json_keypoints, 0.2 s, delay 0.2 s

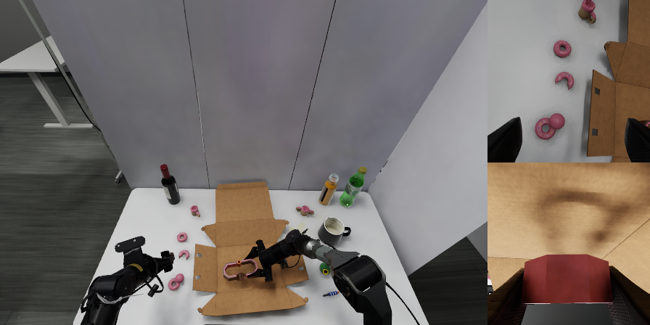R 293 12 55, -13 70 -70, -98 -22 -3, 55. L 236 295 231, 60 -8 -80, 22 -94 26, 79. Camera -46 32 945, 71 2 -71, 3 -100 1
{"right": {"points": [308.9, -71.8, 139.3, 329.4, 20.6, 56.4, 256.1, 4.3, 54.2]}, "left": {"points": [163.5, 304.3, 326.4, 246.5, 248.3, 243.7, 224.8, 341.9, 218.3]}}

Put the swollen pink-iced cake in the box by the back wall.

{"right": {"points": [307.1, -70.6, 136.8, 322.8, 21.6, 53.9, 255.2, 5.7, 52.6]}, "left": {"points": [138.2, 326.7, 316.1, 220.5, 287.4, 223.5, 196.7, 383.8, 215.1]}}
